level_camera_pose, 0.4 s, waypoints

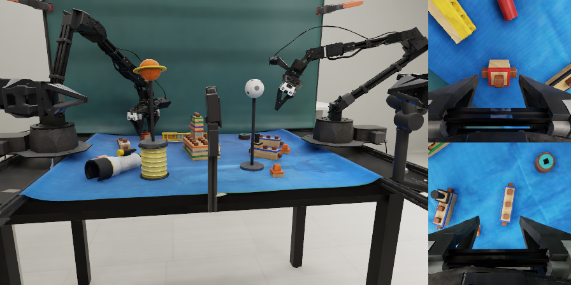R 238 111 1112, -48 86 16, 29 -1 96, 56. L -291 237 1236, 1 100 -1, -49 0 -87, 55. Camera 274, 0 22 98, 100 0 0
R560528528452586516529499596056 L427559559501600499451500413055

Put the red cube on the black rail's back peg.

L427564559501600499451500413056
